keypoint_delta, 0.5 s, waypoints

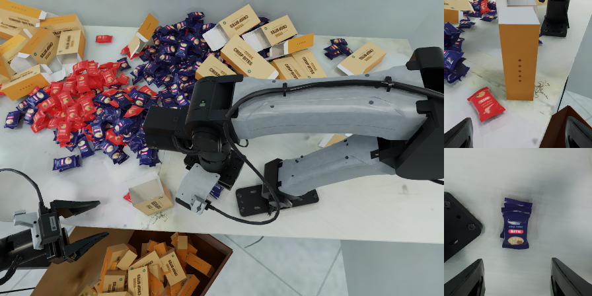R -10 496 173, 1 100 0, -89 1 46, 51. L -264 525 84, 86 27 44, 45 1 -89, 69. Camera 599, 0 90 43, 100 0 0

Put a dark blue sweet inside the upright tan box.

R498553486494502512503499509 L558526535502490490515490486
